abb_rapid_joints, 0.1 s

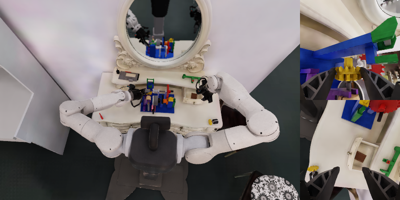R joints 77 -36 -83 -112 34 4 56, 387 -307 232, 19 10 -98, 94 28 21, 46. L joints 5 -28 26 -109 -144 3 0, 453 58 120, 51 -73 -46, -2 -55 84, 45. Camera -199 12 1242, 47 2 -88, 6 -100 1
T_ROB_R: MoveAbsJ [77.0,-35.7,-82.9,-111.9,34.0,4.4,56.3], vmax, fine, tool0;
T_ROB_R: g_MoveTo 46.4;
T_ROB_L: MoveAbsJ [4.6,-27.9,25.8,-109.3,-144.3,3.0,-0.3], vmax, fine, tool0;
T_ROB_L: g_MoveTo 44.8;

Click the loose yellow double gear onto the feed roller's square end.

T_ROB_R: g_MoveTo 46.7;
T_ROB_L: MoveAbsJ [4.6,-28.7,25.7,-108.9,-144.6,3.5,0.0], vmax, fine, tool0;
T_ROB_L: g_MoveTo 0.0;
